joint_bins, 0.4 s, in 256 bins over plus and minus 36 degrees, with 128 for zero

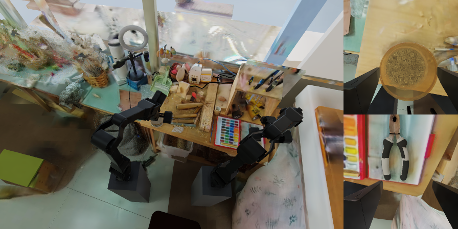R joints -50 96 71 -66 0 -49, 187 -455 172, 0 1 -100, -2 -100 -1, 69. L joints -27 92 54 -33 -7 -21, 307 98 130, 34 -4 -94, -8 -100 1, 74. Camera -196 -16 1039, 50 3 -86, 6 -100 0

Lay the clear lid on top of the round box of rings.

128 128 128 128 128 128 205 129 135 120 144 128 129 98
